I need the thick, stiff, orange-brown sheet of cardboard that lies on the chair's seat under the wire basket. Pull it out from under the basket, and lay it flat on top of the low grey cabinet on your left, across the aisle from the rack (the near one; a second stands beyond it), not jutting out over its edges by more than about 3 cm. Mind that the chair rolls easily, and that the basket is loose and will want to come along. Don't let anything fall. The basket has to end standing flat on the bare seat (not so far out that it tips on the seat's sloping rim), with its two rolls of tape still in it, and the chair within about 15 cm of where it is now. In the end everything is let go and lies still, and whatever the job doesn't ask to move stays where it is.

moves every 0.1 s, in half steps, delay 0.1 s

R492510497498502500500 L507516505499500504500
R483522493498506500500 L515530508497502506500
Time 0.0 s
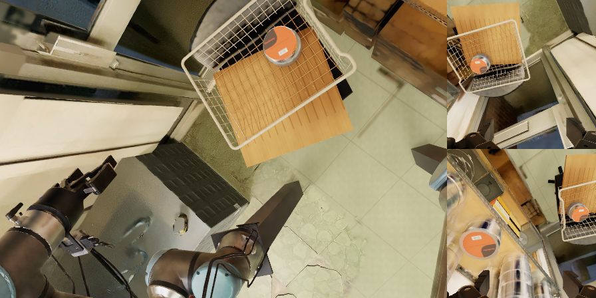C612 R569639299482588545406497467088 L372638224484588546406500466088

R463546488496510501500 L530564517496502514500
R446566482494516501500 L543592523493504521500
R427594475491522503500 L561628527492504529500
R410614468490526502500 L576656530491506535500
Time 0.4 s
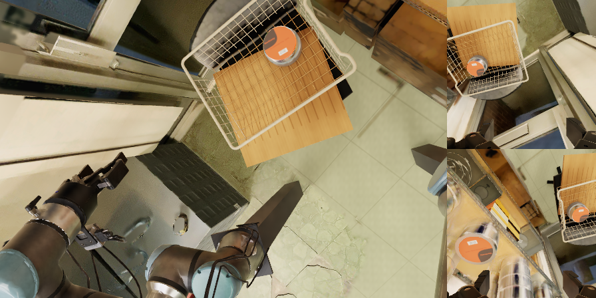C612 R566643298483588544405496470088 L375644226480588544406495467088

R398630464487530504500 L589678526490506541500
R389640461487532504500 L596692523491508545500
R383648458487534504500 L603700514491510547500
R379652457485534504500 L606704508492510549500
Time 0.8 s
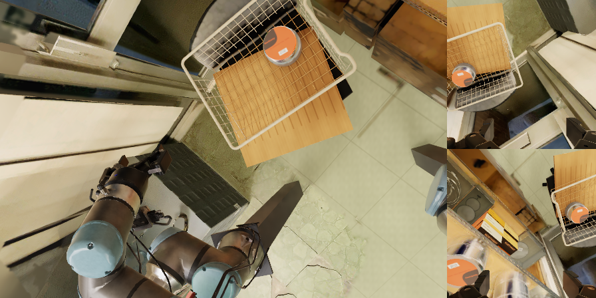C612 R554658294487590541402494482088 L385665229467586540407479470088

R377656455485536504500 L609706499492512549500
R375658455485536504500 L611706491494512550500
R373660454485536504500 L612708481494512550500
R374662452485536504500 L611706473494514550500
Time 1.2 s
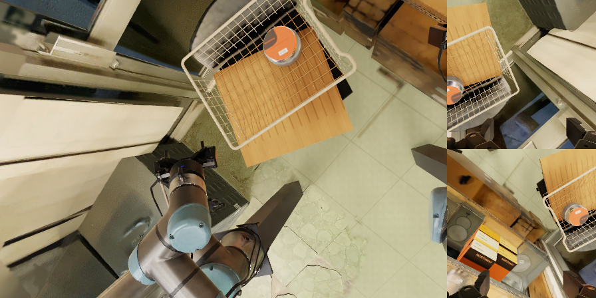C612 R540677289491593537400491497088 L399690229452579538412459475088

R372662452485536504500 L609704462495514548500
R372664450485538504500 L606702454495514548500
R370664450485538504500 L604702445495516546500
R370664450485538504500 L598702438495516546500
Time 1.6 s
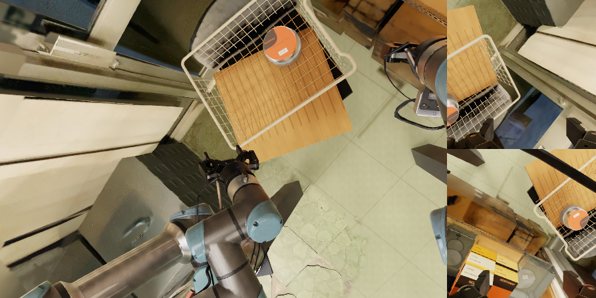C612 R524696284495595532401490513088 L413716226440570539421442482088

R370666450485538504500 L592702429497518544500
R370666450485538504500 L585700422497520544500
R372666450485538504500 L576700416500522542500
R370666450485538504500 L568700411500524540500
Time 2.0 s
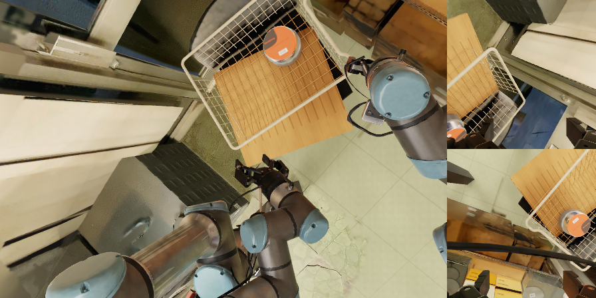C612 R509716278498596526405490530088 L426740218431558542432428489088

R370664452485538504500 L560704410500526540500
R370666452485538504500 L558706412502526539500
R370666452485536504500 L553710415502526539500
R370666452485536504500 L549714420502526539500
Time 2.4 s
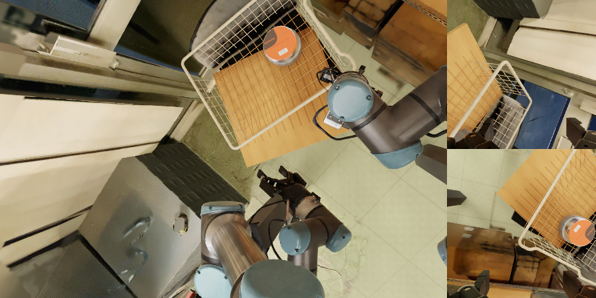C612 R493736272500598520411491545088 L434765207427546550445417495088

R370666452485536504465 L547722430502524541465
R372666452485536504465 L546728440502524541465
R372664452485536504465 L547734455502520541465
R374664452485536504490 L547738469502518543490
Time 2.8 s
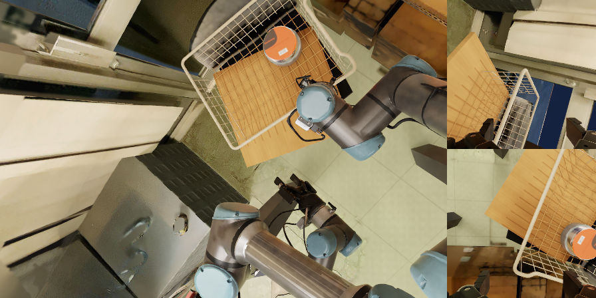C612 R477755267501599514419493558082 L441791198426534558459409500081

R376664453487536504476 L548740489504516543479
R377662455487536504490 L549740508503514545493
R379660455487536504500 L549734534504510543500
R383658458487534504500 L548728554502508543500
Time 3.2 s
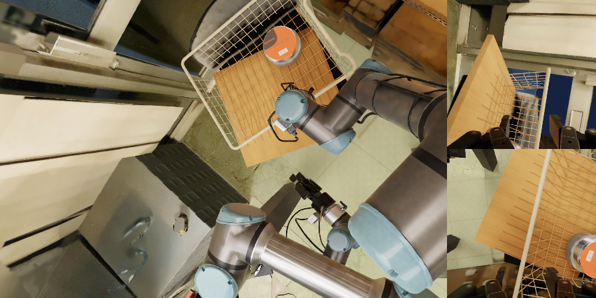C612 R462775261501600508429495570052 L448820196425519563476403501053

R395646462488530502500 L541702573502504539500
R406634465488528502500 L536678584500502536500
R425608472490522502500 L526636579502500529500
R443586479492516501500 L519604572501500522500
